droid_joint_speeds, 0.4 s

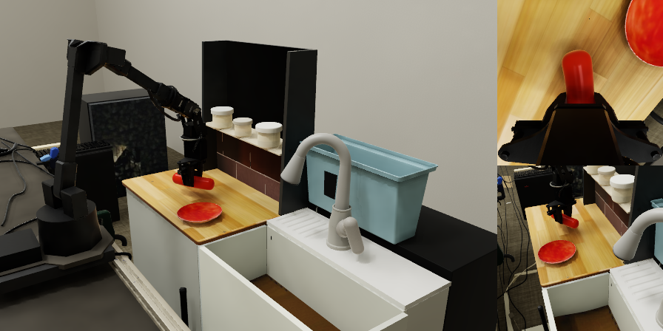R joints 16 15 20 4 58 77, 302 93 40, -1 0 -100, -88 -48 1, 27. Camera -154 -830 427, 52 79 -33, 83 -56 -1

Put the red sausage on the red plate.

[-0.16, -0.14, 0.12, 0.04, 0.06, 0.17, 1.00]
